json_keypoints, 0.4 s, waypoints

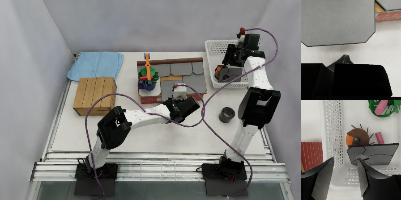R 537 -379 180, 73 7 -69, -7 -98 -17, 44. L 303 -88 98, 77 -4 -64, -5 -100 1, 0. Camera -157 10 958, 51 3 -86, 1 -100 -4
{"right": {"points": [449.7, -386.5, 262.4, 539.1, -347.0, 185.8, 534.3, -410.3, 174.6]}, "left": {"points": [211.0, -83.3, 174.1, 302.8, -98.3, 97.7, 303.8, -78.4, 97.5]}}

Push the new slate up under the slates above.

{"right": {"points": [449.7, -386.5, 262.6, 539.1, -346.8, 186.0, 534.3, -410.5, 174.7]}, "left": {"points": [212.8, -79.2, 162.7, 303.2, -90.5, 84.0, 303.8, -70.5, 84.4]}}
